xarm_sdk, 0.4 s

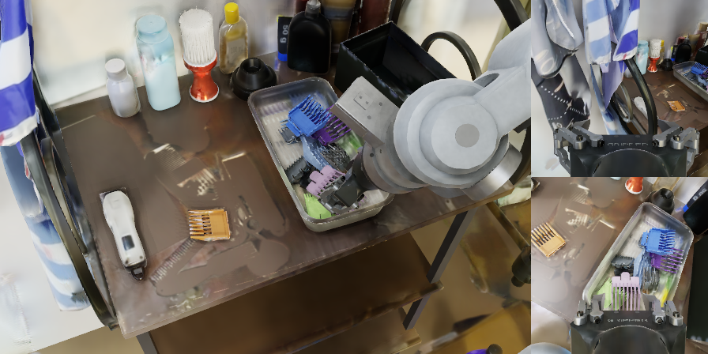R 426 18 62, 49 6 -87, 50 -84 22, 57. L 304 464 235, 77 -29 -56, -37 -93 -3, 102. Camera 23 252 703, 56 -19 -81, -32 -95 0
right.set_servo_cartesian([425.9, 18.0, 62.2, 165.9, -26.3, 36.9])
right.set_gripper_position(478)
left.set_servo_cartesian([303.9, 463.5, 235.1, -176.7, -55.9, -24.8])
left.set_gripper_position(850)

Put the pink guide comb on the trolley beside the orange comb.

right.set_servo_cartesian([428.5, 15.7, 58.6, 165.8, -25.9, 36.6])
right.set_gripper_position(480)
